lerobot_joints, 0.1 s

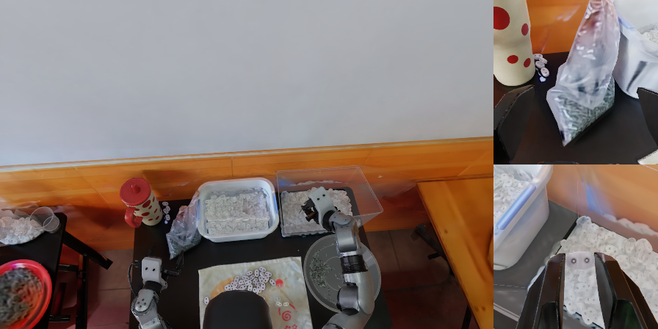R joints -56 -49 14 24 28 45 42, 412 -204 148, 64 42 -64, 53 -85 -2, 20. L joints -4 6 32 -30 -1 37 -43, 288 221 117, 93 -22 -30, -21 -98 5, 82. Camera 36 2 1076, 49 -2 -87, -3 -100 1
{"right_j1.pos": -56.3, "right_j2.pos": -48.9, "right_j3.pos": 13.9, "right_j4.pos": 23.9, "right_j5.pos": 28.0, "right_j6.pos": 44.9, "right_j7.pos": 42.4, "right_grip.pos": 24, "left_j1.pos": -3.7, "left_j2.pos": 6.1, "left_j3.pos": 32.0, "left_j4.pos": -30.4, "left_j5.pos": -1.3, "left_j6.pos": 37.0, "left_j7.pos": -42.7, "left_grip.pos": 100}

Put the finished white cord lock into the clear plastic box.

{"right_j1.pos": -56.9, "right_j2.pos": -49.3, "right_j3.pos": 13.5, "right_j4.pos": 23.9, "right_j5.pos": 28.0, "right_j6.pos": 44.7, "right_j7.pos": 42.4, "right_grip.pos": 0, "left_j1.pos": -3.7, "left_j2.pos": 6.1, "left_j3.pos": 32.0, "left_j4.pos": -30.4, "left_j5.pos": -1.3, "left_j6.pos": 37.0, "left_j7.pos": -42.7, "left_grip.pos": 100}
